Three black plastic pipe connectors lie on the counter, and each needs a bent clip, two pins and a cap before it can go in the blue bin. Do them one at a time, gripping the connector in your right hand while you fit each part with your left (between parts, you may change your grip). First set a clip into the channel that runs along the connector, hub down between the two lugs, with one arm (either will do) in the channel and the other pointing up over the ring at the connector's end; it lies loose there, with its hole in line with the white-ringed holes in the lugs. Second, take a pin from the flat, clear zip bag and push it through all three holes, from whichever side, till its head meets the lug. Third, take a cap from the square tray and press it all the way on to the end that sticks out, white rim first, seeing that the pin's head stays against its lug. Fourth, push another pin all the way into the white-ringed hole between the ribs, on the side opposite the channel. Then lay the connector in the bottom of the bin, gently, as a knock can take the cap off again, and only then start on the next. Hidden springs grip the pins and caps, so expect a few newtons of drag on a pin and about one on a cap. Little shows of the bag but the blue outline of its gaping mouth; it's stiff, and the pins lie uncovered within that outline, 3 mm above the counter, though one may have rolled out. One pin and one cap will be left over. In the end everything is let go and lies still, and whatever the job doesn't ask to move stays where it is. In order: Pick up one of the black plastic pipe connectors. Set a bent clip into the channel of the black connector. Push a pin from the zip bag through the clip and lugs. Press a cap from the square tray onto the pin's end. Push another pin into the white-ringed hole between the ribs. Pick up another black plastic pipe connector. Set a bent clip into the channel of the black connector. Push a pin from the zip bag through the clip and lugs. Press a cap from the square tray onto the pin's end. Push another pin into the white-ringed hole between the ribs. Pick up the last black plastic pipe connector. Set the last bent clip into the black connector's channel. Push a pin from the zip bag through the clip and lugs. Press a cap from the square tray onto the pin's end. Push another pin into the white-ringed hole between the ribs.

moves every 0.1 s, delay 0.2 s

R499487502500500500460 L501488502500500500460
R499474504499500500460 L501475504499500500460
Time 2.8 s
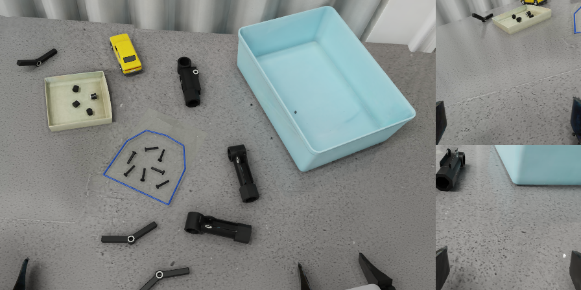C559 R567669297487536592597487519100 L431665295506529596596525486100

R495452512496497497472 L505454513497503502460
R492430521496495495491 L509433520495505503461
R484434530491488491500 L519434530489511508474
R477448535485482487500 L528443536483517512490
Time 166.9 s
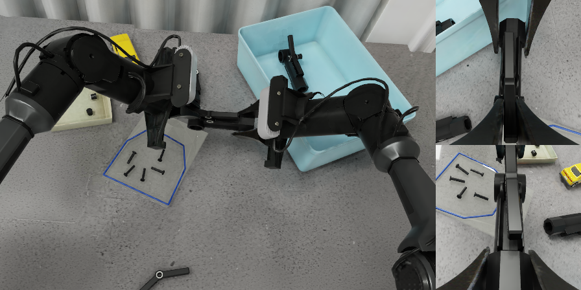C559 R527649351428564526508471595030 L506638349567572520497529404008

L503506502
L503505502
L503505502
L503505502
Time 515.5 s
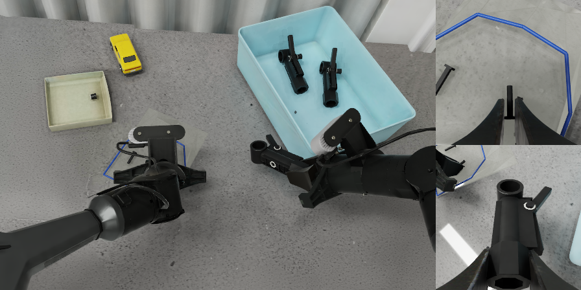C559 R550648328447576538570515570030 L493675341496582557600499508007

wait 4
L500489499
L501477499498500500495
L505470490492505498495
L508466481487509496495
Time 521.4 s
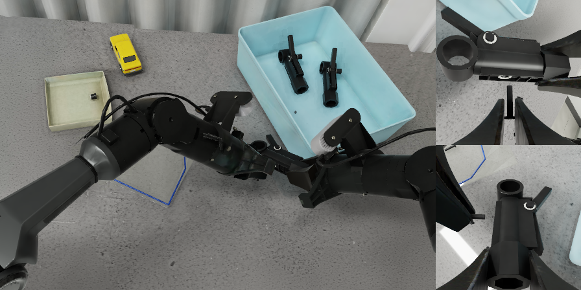C559 R550648328447576538570515570030 L535647328575567503559436451007

L501510502
L500510501499501503495
L499509500499501503495
L499509500499501503495
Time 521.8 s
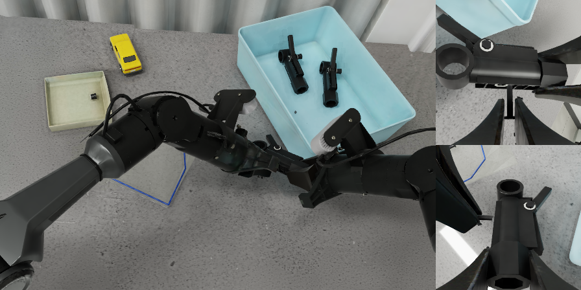C559 R550648328447576538570515570030 L536647329575566503559435452007

L499509500499502503495
L499509499499502503495
L499510499499501503495
L498510500
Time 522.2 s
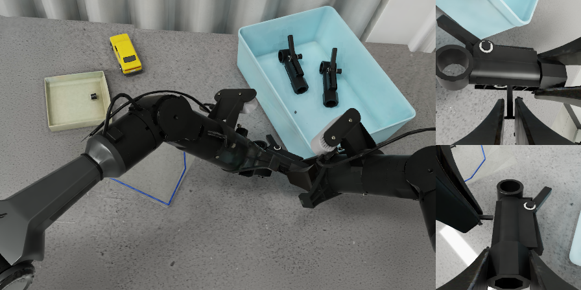C559 R550648328447576538570515570030 L537646329575566503559435452007

L499510500
L498510500
L498510500
L498510500
L498510500
L498510500
L499509500
L499508500
L499505500
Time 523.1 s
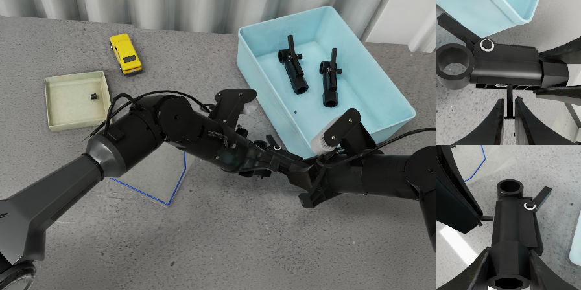C559 R550648328447576538570515570030 L536647329574567502559436452007

L499503499
L499503499
L499502499
L500502499
L500502499
L499502499
L499502499
L500502499
L496502496
L493502493
L491501492
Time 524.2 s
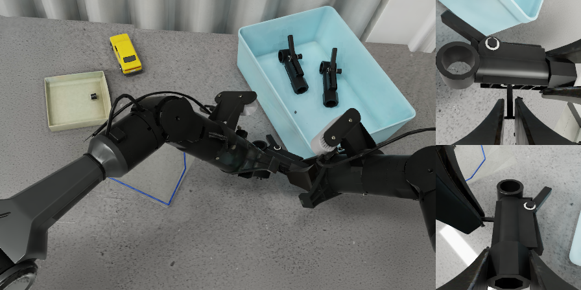C559 R550648328447576538570515570030 L536649329574568502560436452007

L492495493
L495491496503500497495
L498491499502499497495
L501492502502499497495
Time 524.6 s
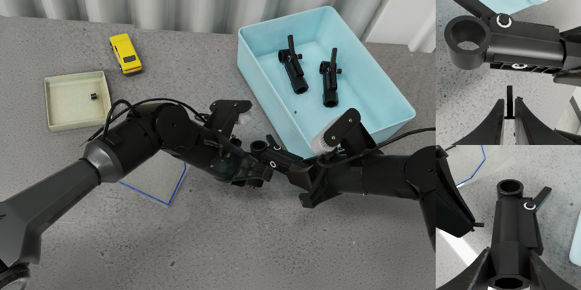C559 R550648328447576538570515570030 L534651326572570500561437453007

L503493503
L504493504
L506494506
L507494507
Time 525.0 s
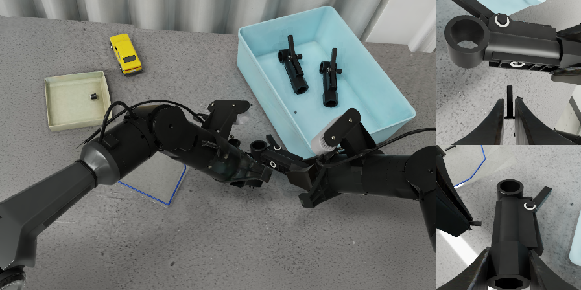C559 R550648328447576538570515570030 L533651326572569501561437452007

L507498506
L506499505
L505499503
L503499502
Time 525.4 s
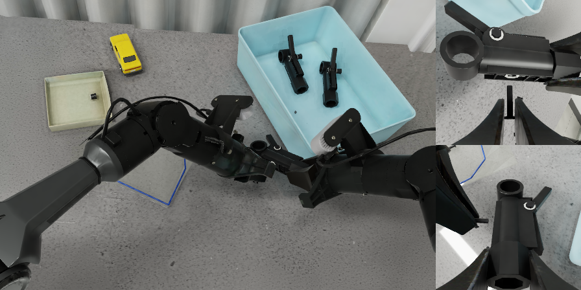C559 R550648328447576538570515570030 L535650328573568502560437451007

L502499501
hold
hold
hold
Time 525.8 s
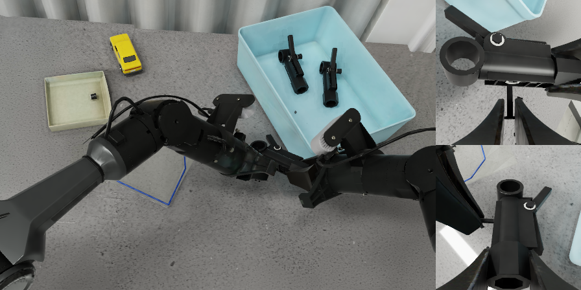C559 R550648328447576538570515570030 L536650329574568503560436452007

L501498500
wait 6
L501500501
L502500502
L502500502
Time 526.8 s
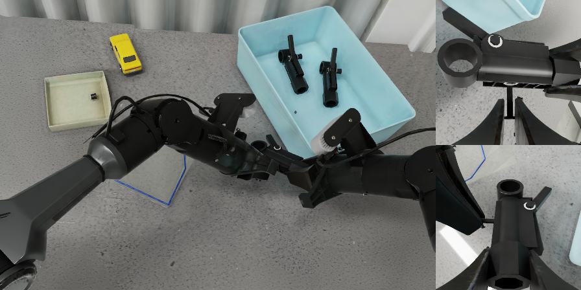C559 R550648328447576538570515570030 L536649329574567502560436452007

L502500501
L501500501
L501500501
L501500501
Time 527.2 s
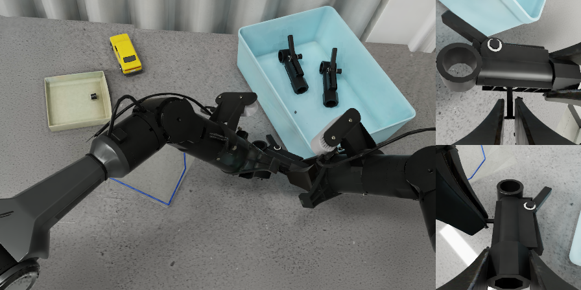C559 R550648328447576538570515570030 L537649330574567502560436452007

L501501501
hold
hold
hold
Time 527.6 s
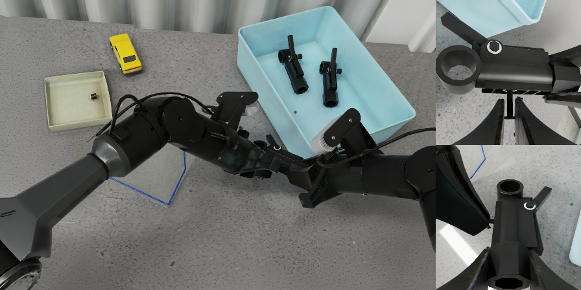C559 R550648328447576538570515570030 L537650330574567502560436452007

hold
L501500502
L502500503
L504500505
L505501506
L506501507
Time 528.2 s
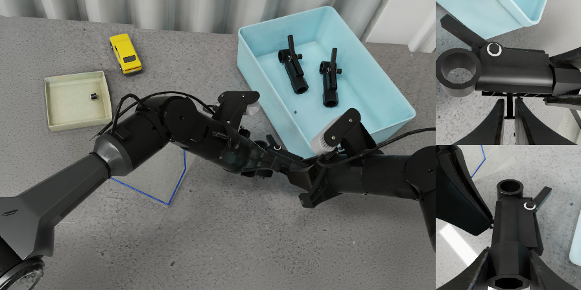C559 R550648328447576538570515570030 L538650330574567502560436452007

R498500499 L507501508
R497500498 L506501508
R497500498 L506501508
R497500498 L504501507
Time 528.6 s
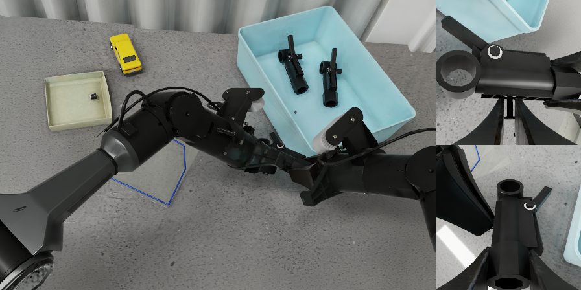C559 R551648329448576539572513569030 L539650332574568501560436451007

R496500498 L504501506
R496500498 L502501506
R496500498 L502501505
R496500497 L499501502
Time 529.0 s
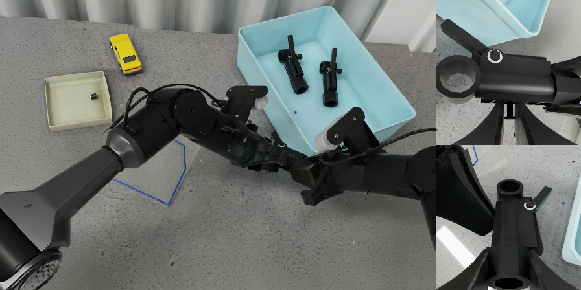C559 R552648330448576540572513568030 L541650333573568501559436451007

R496500497 L497500499
R496500498 L496501498
R497499498 L495500497
R498498500 L496499498
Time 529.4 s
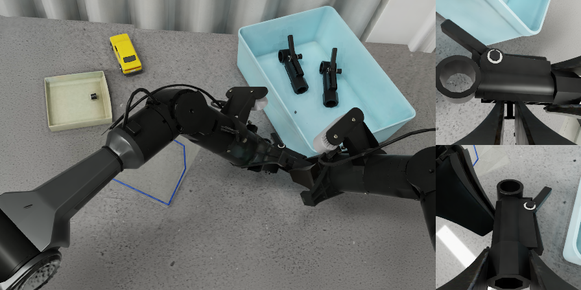C559 R551648329448576539572514568030 L540650333573568500560436451007

R499498501 L497499498
R500498502 L498499500
R501498502 L498499500
R501498502
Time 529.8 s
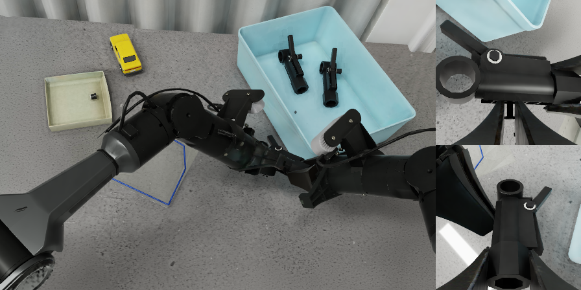C559 R550648328447576538571515569030 L539650332573568501560436452007

R501498502 L499498501
R500498502
R500498502
R500498502
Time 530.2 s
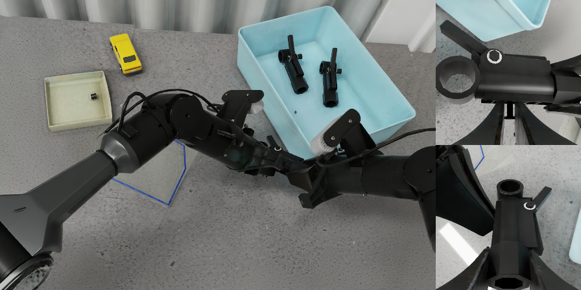C559 R550648328447576537571515569030 L539650331573568501560436452007

R500498502
R500498502
R500498502
R500498502
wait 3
